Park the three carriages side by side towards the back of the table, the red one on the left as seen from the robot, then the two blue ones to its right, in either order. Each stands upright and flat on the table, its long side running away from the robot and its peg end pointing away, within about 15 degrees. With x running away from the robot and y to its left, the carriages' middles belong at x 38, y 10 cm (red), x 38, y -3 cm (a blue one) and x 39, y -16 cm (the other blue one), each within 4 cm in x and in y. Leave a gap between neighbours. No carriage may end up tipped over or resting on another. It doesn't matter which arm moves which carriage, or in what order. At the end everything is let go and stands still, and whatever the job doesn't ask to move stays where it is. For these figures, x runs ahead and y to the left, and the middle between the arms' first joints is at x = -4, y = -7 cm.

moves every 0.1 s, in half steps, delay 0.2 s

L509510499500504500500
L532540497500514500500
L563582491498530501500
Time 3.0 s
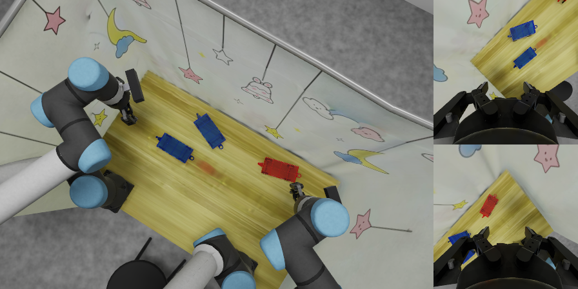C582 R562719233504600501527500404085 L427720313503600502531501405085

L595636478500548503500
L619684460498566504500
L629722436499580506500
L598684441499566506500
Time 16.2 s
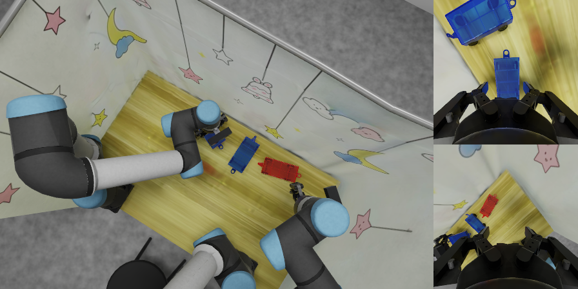C582 R562718233504600501527500404085 L492781306500600500416500445084

L493504500
L494504499
L494504499
L496504498
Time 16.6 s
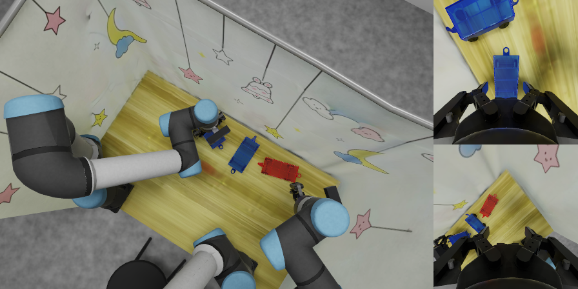C582 R562718233504600501527500404085 L491781307500600500419500442084

L496502498
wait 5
L503512500
L503524500
L503536500
L502532499
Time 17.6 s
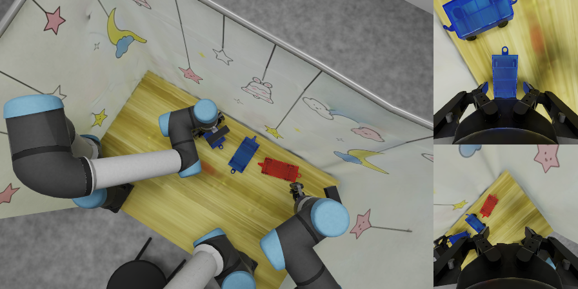C582 R562718233504600501527500404085 L490782306500600499419499442084

L500536500
L500540500
L500544500
L500550500
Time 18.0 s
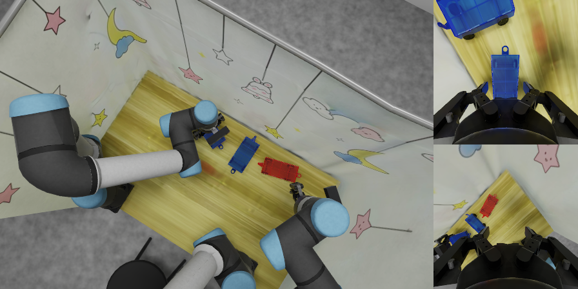C582 R562718233504600501527500404085 L490786306500600499419499442084

L502546499
L502532499
L502516499
L502504499502500499471
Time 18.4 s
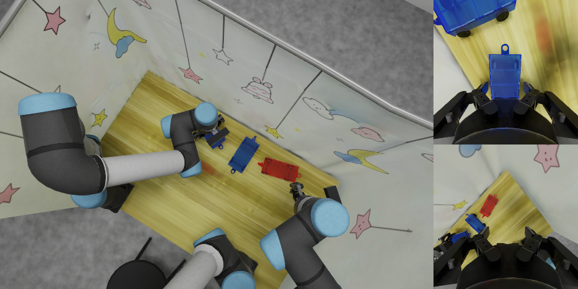C582 R562718233504600501527500404085 L490791306500600499419499442084

L500496500502500499471
L500490500500500500471
L503486500
L503478500500500500482
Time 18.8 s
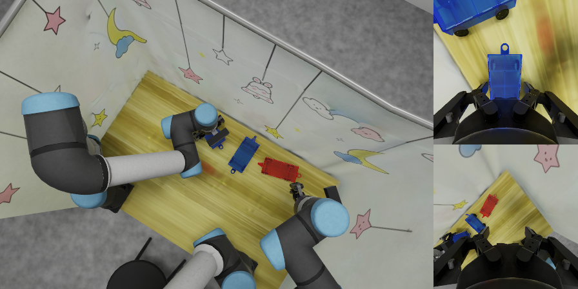C582 R562718233504600501527500404085 L490791306500600500419500442073

L503470500500500500487
L508446497502516499487
L513426493502532499487
L519408486502548499490
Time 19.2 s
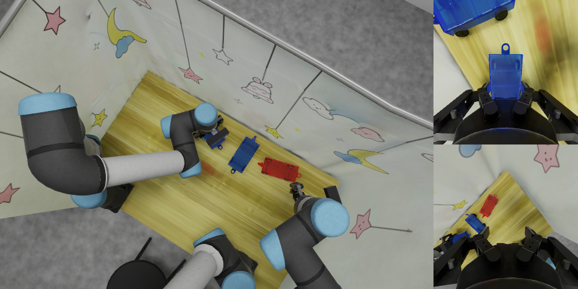C582 R562718233504600501527500404085 L489790306499600499419499442068

L525396480502558499490
L523416484500548497490
L518438487500534497490
L514462492500520497490
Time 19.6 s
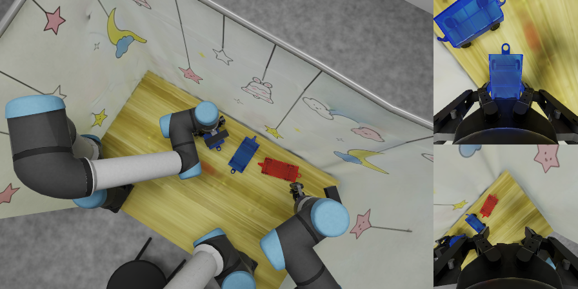C582 R562718233504600501527500404085 L491781305499600500410499456068

L510478497499510498490
L509486499
L507490500
L507492500
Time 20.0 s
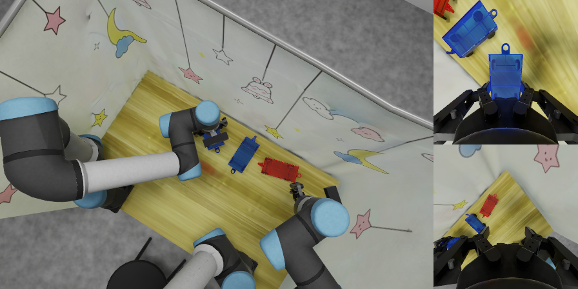C582 R562718233504600501527500404085 L492775303499600500406499466068

L506496501
hold
hold
hold
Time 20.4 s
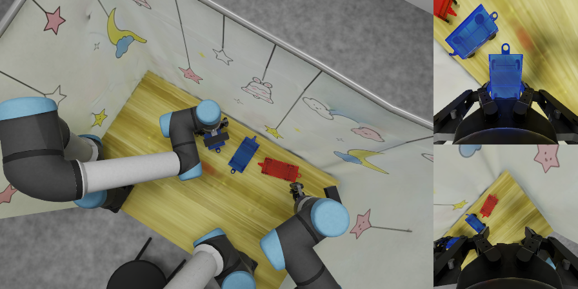C582 R562718233504600501527500404085 L493774303500600499406500467068

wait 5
L497502500
hold
hold
hold
hold
L504502495501514502490
L510502490501530502490
L514504485500544500490
L519508482500554500490
L520512480502560499490
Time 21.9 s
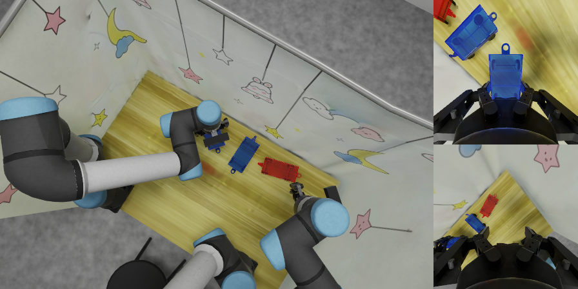C582 R562719233504600501527500404085 L493775303499600500404499473068

L522514479502562499490
L524520478502564499490
L524526478500564500490
L521532478500562500490
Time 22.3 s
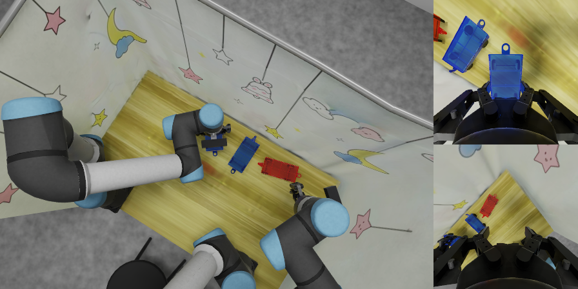C582 R562719233504600501527500404085 L495776301499600500400499494068

L521536478500562500490
L516530481500548500490
L514532482499546498490
L515534484500544500490
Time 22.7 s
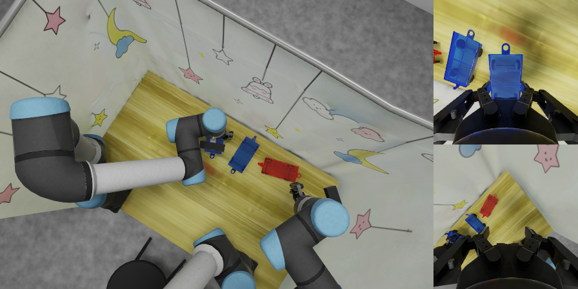C582 R562719233504600501527500404085 L497779299499600500402499520068

L514532485500540500490
L514536485500542500490
L514538485500542500490
L514540485500540500490
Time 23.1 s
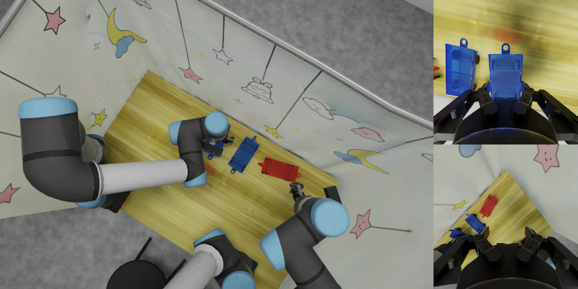C582 R562719233504600501527500404085 L499783297500600500407500537068

L511536487500532500490
L507530490500522500490
L505526494500512500490
L504522495500506500490
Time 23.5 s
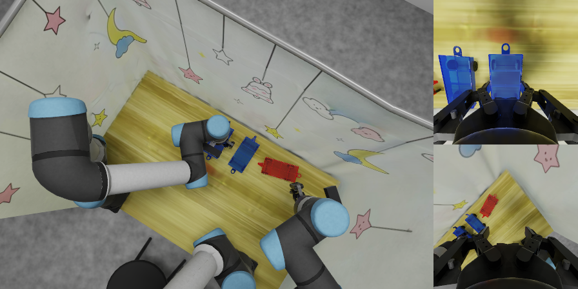C582 R562719233504600501527500404085 L500788295500600500415499553068

L503516498499504498516
L503512498499502498516
L503508498499502498516
L502504499500500500516
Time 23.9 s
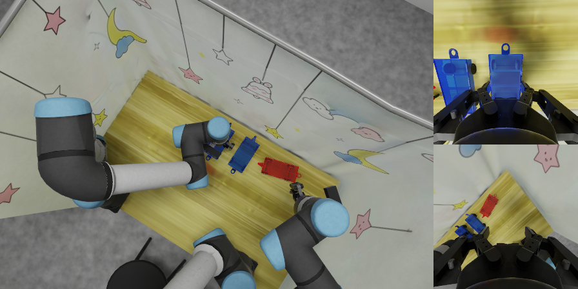C582 R562719233504600501527500404085 L500790295500600500416499554068

L502472499500500500511
L502442499
L486414505
L473394510
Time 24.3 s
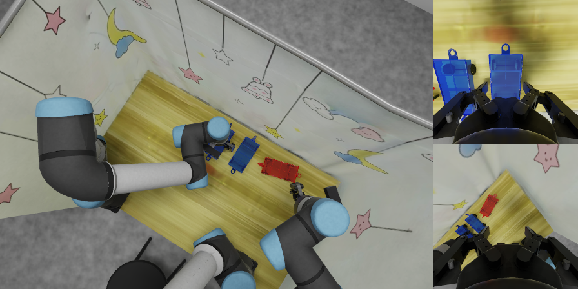C582 R562719233504600501527500404085 L500790295499600500416500555084

L474412509
L481436508
L489460505
L498476504
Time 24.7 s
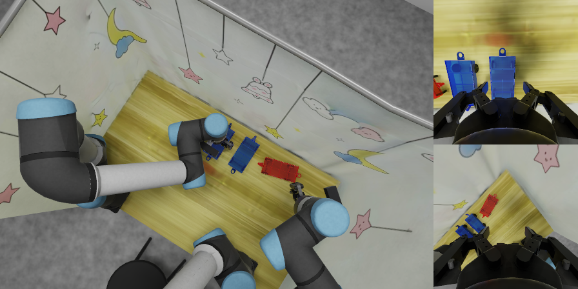C582 R562719233504600501527500404085 L497780295499600500416499555084

L501484502
L504488502
L504490502
L504494502
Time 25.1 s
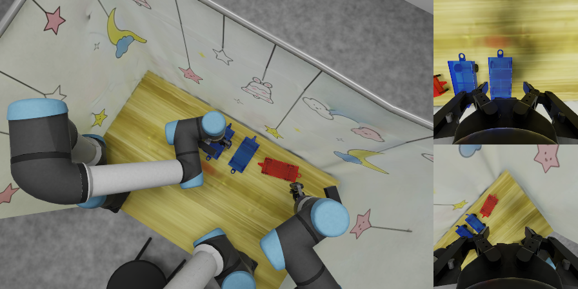C582 R562719233504600501527500404085 L496778296499600500416499555084

L503496500
hold
hold
hold
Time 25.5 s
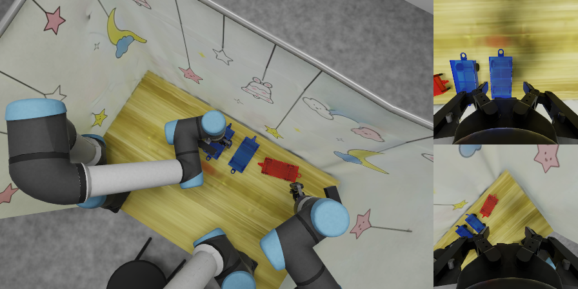C582 R562719233504600501527500404085 L497777296500600500416500555084

hold
L482496513
L432478549
L358456593
L273438630
L298448609
L245444611
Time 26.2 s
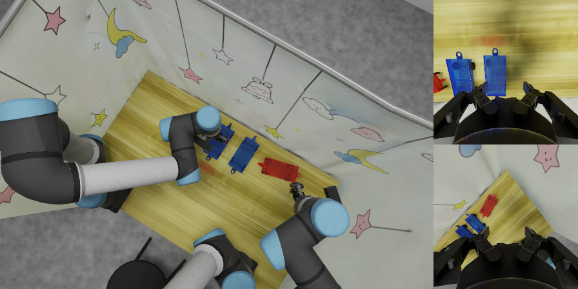C582 R562719233504600501527500404085 L487773303500600500416500555084

L305462575
L260462568
L238466551
L285476534
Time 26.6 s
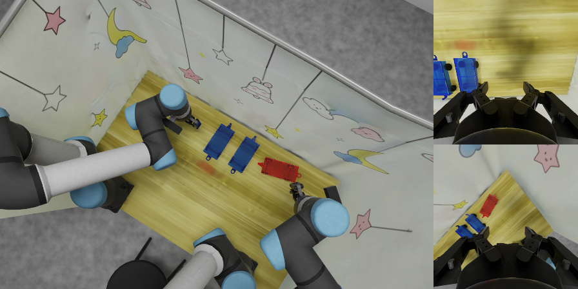C582 R562719233504600501527500404085 L461766316500600500416500555084

L289482519
L333492505
L381496500
L423502496
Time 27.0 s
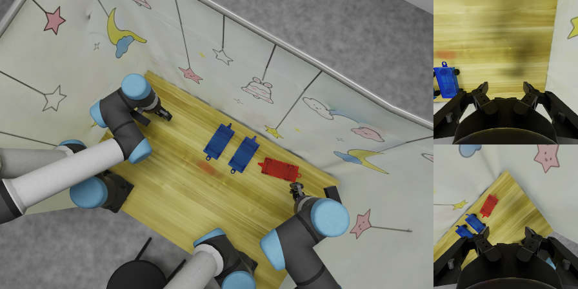C582 R562718233504600501527500404085 L434762321500600501416500555084

L456504494
L476504495
L486506495
L492506496
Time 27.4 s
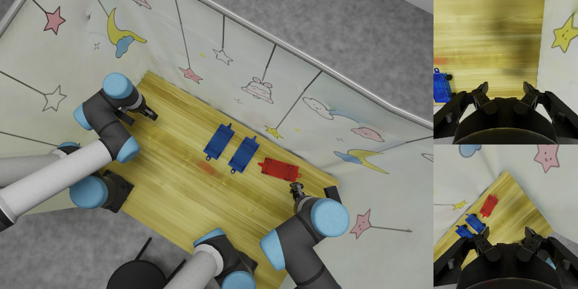C582 R562718233504600501527500404085 L426762321500600501416500555084

L495506496
L498504497
hold
hold
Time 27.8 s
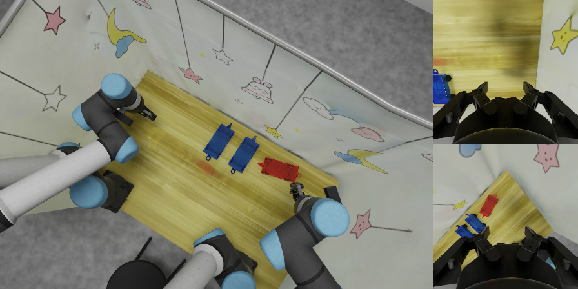C582 R562718233504600501527500404085 L425762320500600500416500555084

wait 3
R505508506500502500500
R516530525500510500500
R533566553501520502500
R547612585501532504500
R553658610501544504500
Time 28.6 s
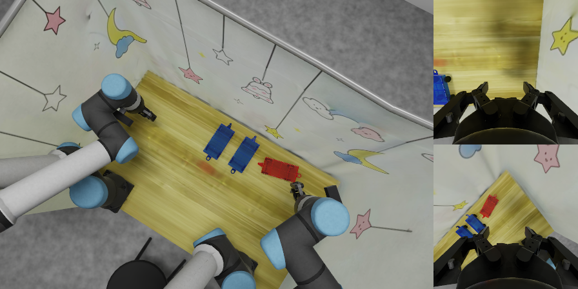C582 R563720234505600501525500403085 L425762320500600500416500555084

R548700628502552506500
R533732634500558507500
R519688605501546504500
R499696597499548506500
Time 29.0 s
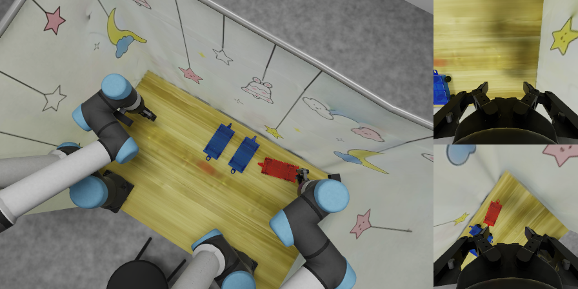C582 R569736245503600501510501400085 L425762320500600500416500555084

R483696586499546506500
R472698577499546506500
R465684565498544504500
R467648546498534504500
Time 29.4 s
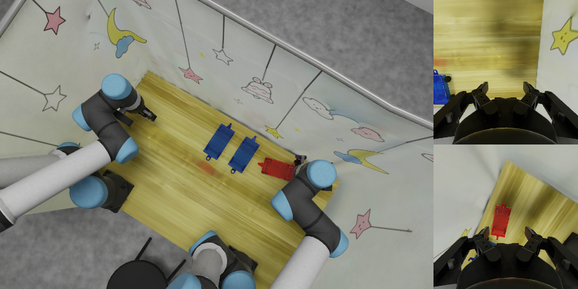C582 R571759258502600501489501401085 L425762320500600500416500555084

R473600527498524501500
R481562514498514501500
R487534507498506501500
R492518503
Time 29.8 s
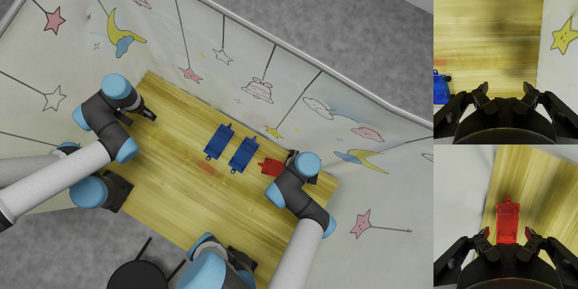C582 R567778265500600500474500403085 L425762320500600500416500555084

R496510501
R497506500
R497504500
hold
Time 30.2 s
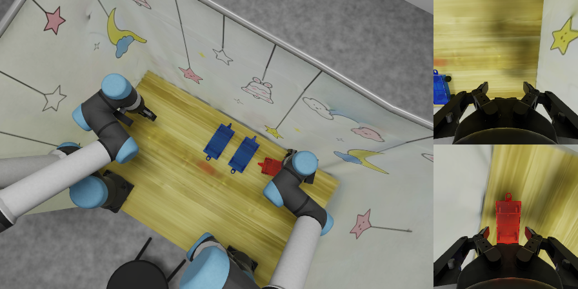C582 R566780265500600500472500404085 L425762320500600500416500555084

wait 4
R499510498
R498522497
R495534496
R495542496
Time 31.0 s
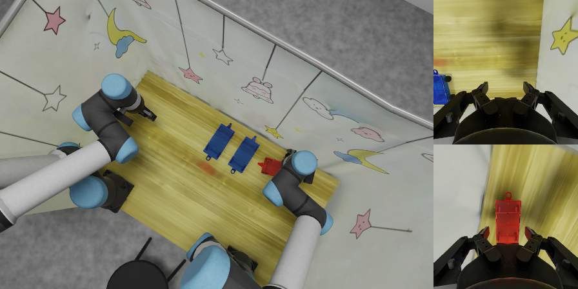C582 R566781265500600499472499404085 L425762320500600500416500555084

R495546496
R498548497
R499548498
R500550500
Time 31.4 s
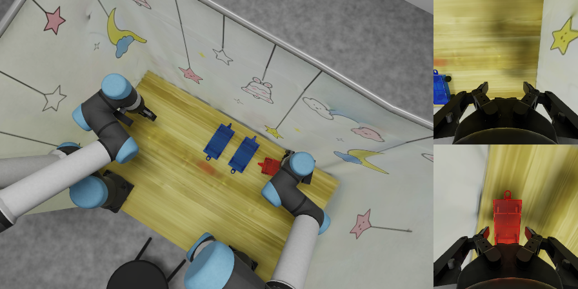C582 R565786265500600499472499404085 L425762320500600500416500555084

R500544500
R500530500
R500514500
R500502500502502499470
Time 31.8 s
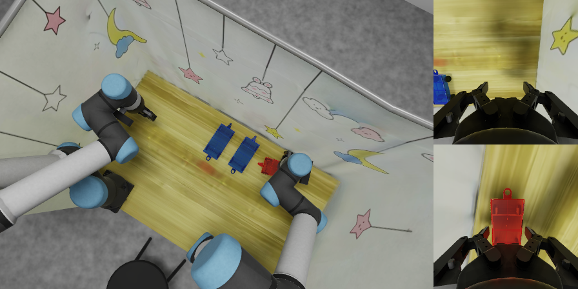C582 R565792265500600499472499404085 L425762320500600500416500555084

R500492500502502499470
R501488502502502499470
R501484502
R501474502500500500481
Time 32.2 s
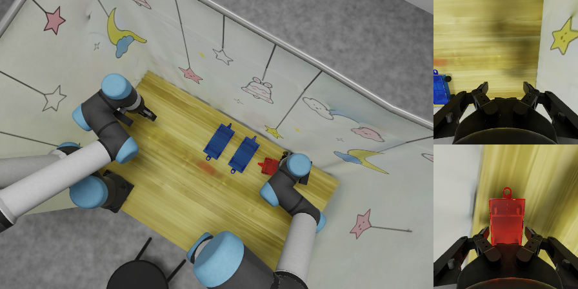C582 R565792265500600500472500404074 L425762320500600500416500555084

R501466502500500500487
R492444496500516500487
R483424490502530499487
R464406481502546499490
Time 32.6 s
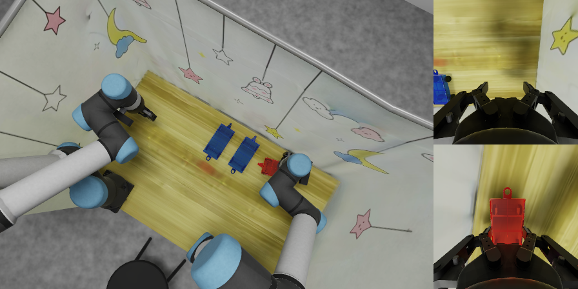C582 R565790264500600499471499404069 L425762320500600500416500555084

R450394472502558499490
R456414477502548499490
R467438482502534499490
R480464490502520499490
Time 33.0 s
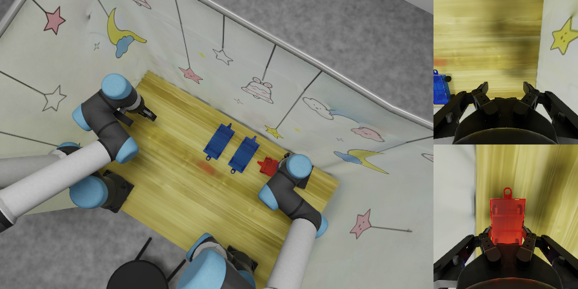C582 R561781262500600499456499410069 L425762320500600500416500555084

R489480495502510499490
R496488498
R497492500
R500496500
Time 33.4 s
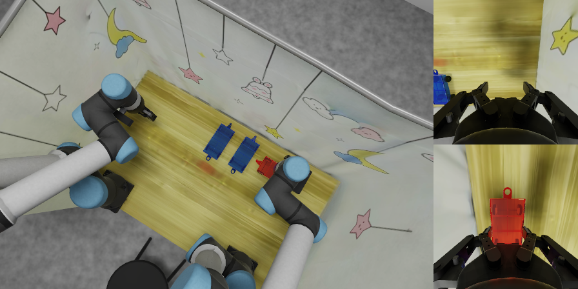C582 R558776261500600500447500415069 L425762320500600500416500555084

hold
hold
hold
hold
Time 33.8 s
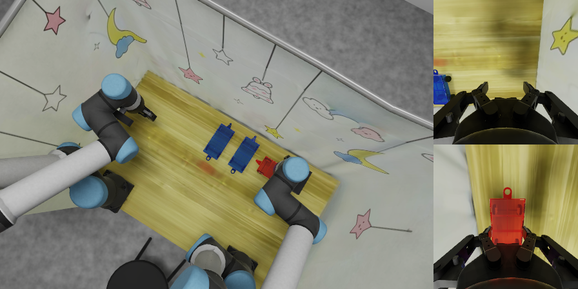C582 R558775260500600500446500416069 L425762320500600500416500555084

R500500503
R496500505500502500490
R493500510498506501490
R488500518498510501490
R483498527498516501490
R476498535500522500490
R469496542500528500490
R462496550500532500490
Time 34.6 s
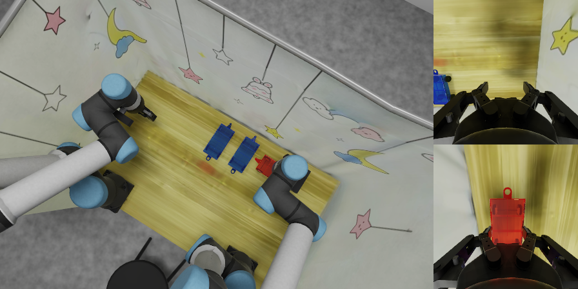C582 R556775263500600500442500418069 L425762320500600500416500555084

R454496556500536500490
R447496560500540500490
R441496565500544500490
R434496570500548500490
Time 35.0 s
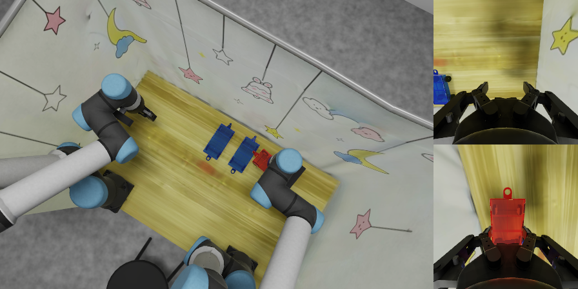C582 R552774268500600500432500427069 L425762320500600500416500555084

R427496573500550500490
R418496574500552500490
R412496576500554500490
R405496576500558500490
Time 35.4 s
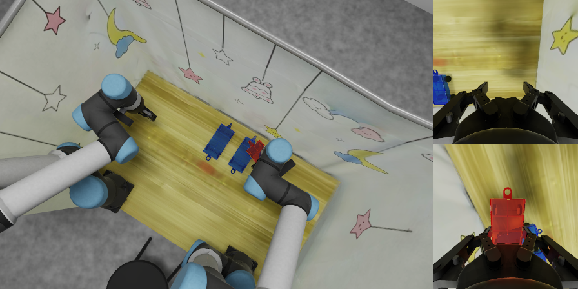C582 R544774276500600500419500442069 L425762320500600500416500555084

R396498575500558500490
R391498574500560500490
R384500572500560500490
R380500570500562500490
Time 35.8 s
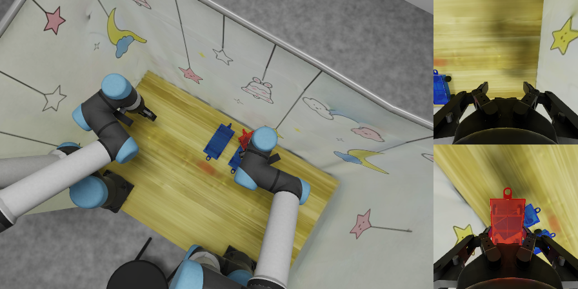C582 R532773285500600500407500463069 L425762320500600500416500555084

R375502566498562501490
R373502563498562501490
R369504558498560501490
R368504553500560500490
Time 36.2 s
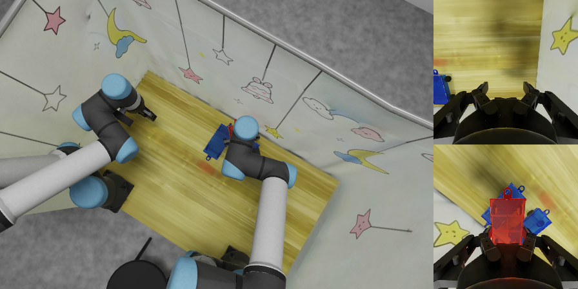C582 R518773293500600500401500487069 L425762320500600500416500555084

R366506547500558500490
R367506542500556500490
R371506537500554500490
R375506532500552500490
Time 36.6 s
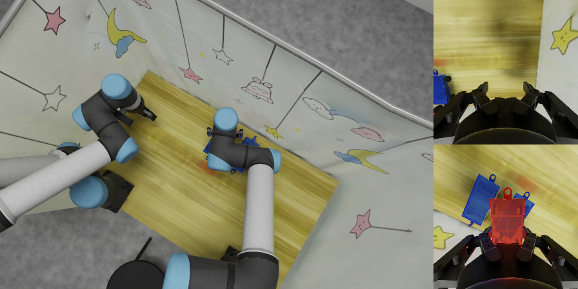C582 R502774300500600500401500512069 L425762320500600500416500555084

R378506526500550500490
R383506523500546500490
R390508518500542500490
R399508514500538500490
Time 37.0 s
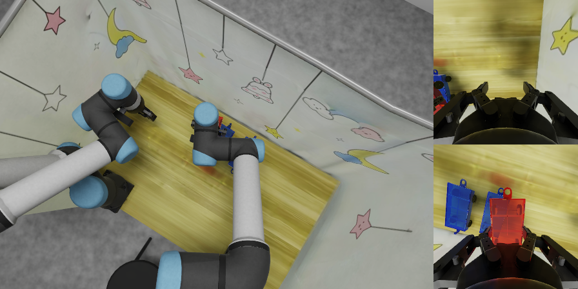C582 R487774303500600500406500533069 L425762320500600500416500555084

R409508511500534500490
R421506507498530501490
R433506506498526501490
R446504504498520501490
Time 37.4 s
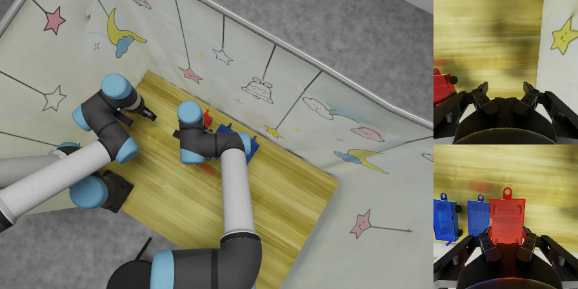C582 R477775304500600501411500546069 L425762320500600500416500555084

R461504504500514500490
R475502503500510500490
R485502503
R492502503
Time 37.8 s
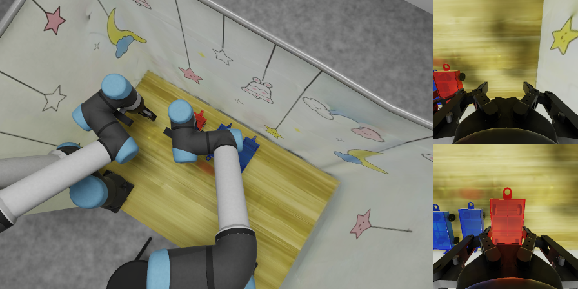C582 R470775305500600500415500553069 L425762320500600500416500555084

R497502502
hold
hold
hold
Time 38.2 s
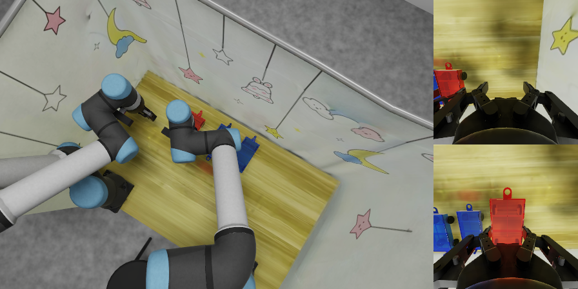C582 R469775305500600500417500555069 L425762320500600500416500555084

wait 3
R505510506
R508518511
R513528518
R516534523
R518536524
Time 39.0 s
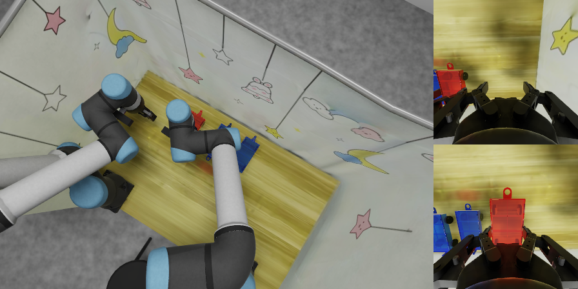C582 R469777306500600500417500555069 L425762320500600500416500555084

R519538526
R519538526
R519536523
R517538520
